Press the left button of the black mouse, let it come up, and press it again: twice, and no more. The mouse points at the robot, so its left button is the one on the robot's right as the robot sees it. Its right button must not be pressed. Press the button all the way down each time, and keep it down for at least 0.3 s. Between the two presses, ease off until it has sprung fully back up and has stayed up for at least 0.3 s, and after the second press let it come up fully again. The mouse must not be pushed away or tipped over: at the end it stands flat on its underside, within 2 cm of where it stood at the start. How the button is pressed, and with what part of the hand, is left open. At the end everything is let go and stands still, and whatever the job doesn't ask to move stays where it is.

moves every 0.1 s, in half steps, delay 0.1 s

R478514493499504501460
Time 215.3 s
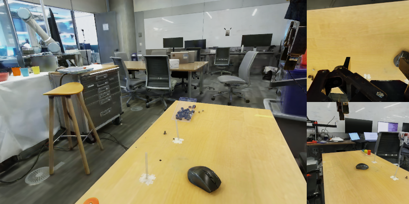C519 R591521369500598518451516414083e692445294

R457530487497506503460
R418556477494512502460
R389580468493518504460
R369598464490522504460
R362606462489522502460
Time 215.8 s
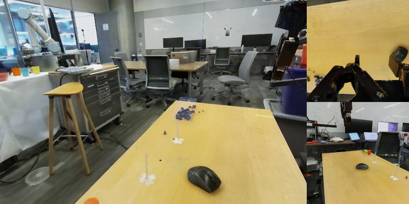C519 R579530365498599516446513417044e684442299

R360608466487524503460
R360608469487524503465
R364612470487524503474
R367616471487524503483
R374624472487524503492
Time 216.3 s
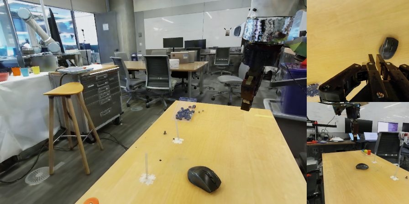C519 R558550358497599511436506424000e662437310

R378630474487524503500
R395632478487524503500
R406630481488522505500
R427616487490520504500
R442604492493518504500
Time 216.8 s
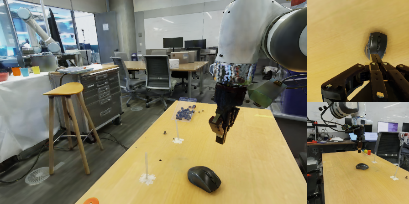C519 R542573353495600504427499432000e640440321

R458582497494514502500
R467566499497512503500
R476544503499508501500
R480530504501508501500
R484516506
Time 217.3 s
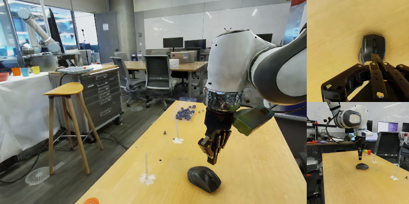C519 R539586352495600501423496437000e629445327

R487506506
R487502506
R488500508
R490500506
R490502506
R491502508
R491502508
R491502508
R491502508
R490502506
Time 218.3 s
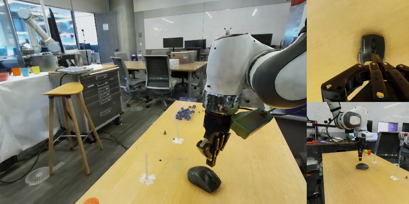C519 R538587352494600501422496438000e628446328

R491502505
R493502504
R494502502
R497502503
R497502503
R496502501
R496502501
R496502501
R497502503
R497502503
R497502503
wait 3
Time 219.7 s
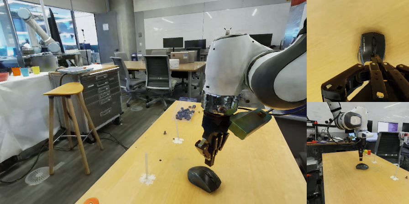C519 R537587353494600502421497438000e627446328

R501510499499500499500
R504520496497500497500
R509528495496500496500
R510532496495500494500
R512532495495500494500
R510530496496500496500
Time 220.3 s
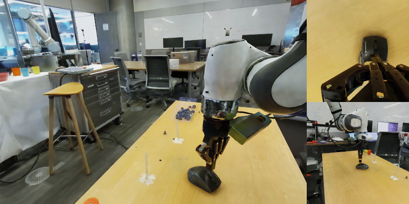C519 R539591352497600501421498438000e625447329

R509520498
R509516498497500497500
R509514498
R507512496
R510518496499500496500
